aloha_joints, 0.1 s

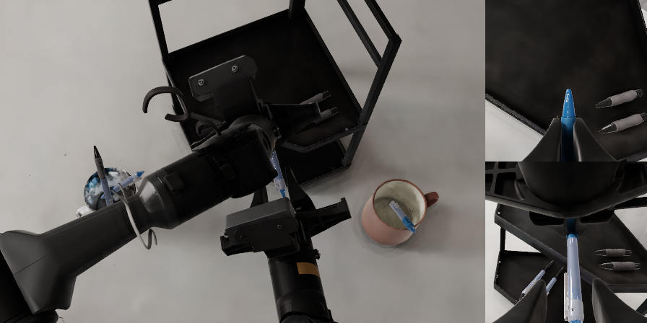R joints 70 85 -37 73 -53 -62, 291 -41 214, 93 24 -27, 32 -90 30, 36. L joints -52 107 -97 30 58 -86, 375 -13 225, 60 -7 -79, 31 -90 32, 11. Camera 3 -32 980, 38 5 -92, 12 -99 0
[-0.913, 1.865, -1.688, 0.520, 1.008, -1.506, 0.11, 1.229, 1.491, -0.645, 1.270, -0.933, -1.091, 0.36]

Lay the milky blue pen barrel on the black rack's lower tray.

[-0.913, 1.865, -1.688, 0.520, 1.008, -1.506, 0.00, 1.228, 1.511, -0.630, 1.247, -0.966, -1.056, 0.36]
